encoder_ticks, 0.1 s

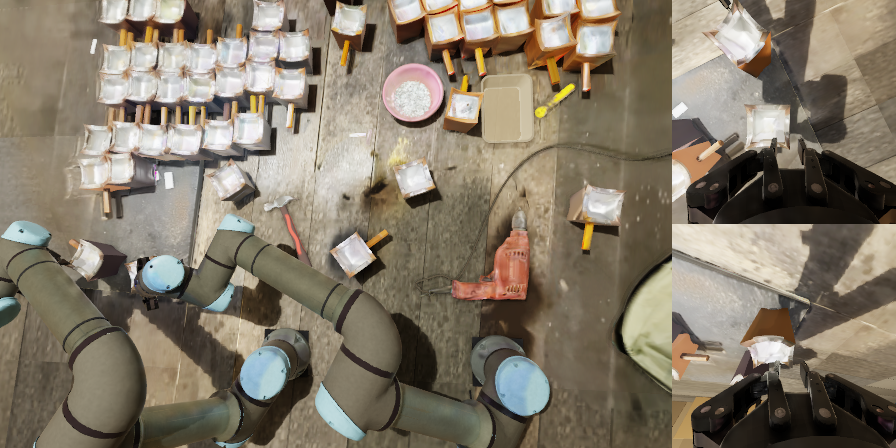R joints 153 -35 45 -136 -64 -33, 206 659 189, -16 65 -74, -97 -25 -1, 35. L joints 146 -68 82 -105 -91 -3, 252 908 197, 1 0 -100, -86 50 -1, 36. Camera 294 0 1180, 8 13 -99, 1 -99 -13
3794,1655,2566,499,1315,1678,35,3706,1276,2977,859,1013,2011,36

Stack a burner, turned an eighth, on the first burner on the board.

3791,1643,2570,511,1319,1678,35,3706,1276,2977,859,1013,2011,35
